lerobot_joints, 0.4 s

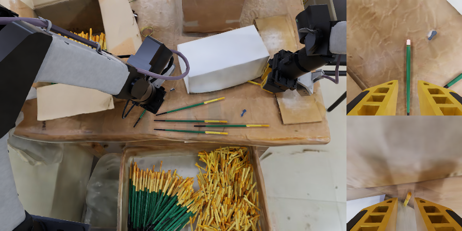R joints 11 143 95 -31 -22 108, 463 -154 21, 10 42 -90, -99 11 -6, 18. L joints -27 122 59 -9 -11 -2, 371 154 39, 36 3 -93, -37 -91 -17, 22. Camera 58 5 651, 39 12 -91, 14 -99 -7
{"right_j1.pos": 10.8, "right_j2.pos": 143.4, "right_j3.pos": 95.3, "right_j4.pos": -31.0, "right_j5.pos": -22.4, "right_j6.pos": 108.3, "right_grip.pos": 19, "left_j1.pos": -27.4, "left_j2.pos": 121.8, "left_j3.pos": 59.5, "left_j4.pos": -9.4, "left_j5.pos": -10.5, "left_j6.pos": -1.8, "left_grip.pos": 24}

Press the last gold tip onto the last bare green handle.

{"right_j1.pos": 11.2, "right_j2.pos": 142.5, "right_j3.pos": 91.7, "right_j4.pos": -28.1, "right_j5.pos": -21.6, "right_j6.pos": 111.2, "right_grip.pos": 19, "left_j1.pos": -27.4, "left_j2.pos": 121.8, "left_j3.pos": 59.5, "left_j4.pos": -9.4, "left_j5.pos": -10.5, "left_j6.pos": -1.8, "left_grip.pos": 24}
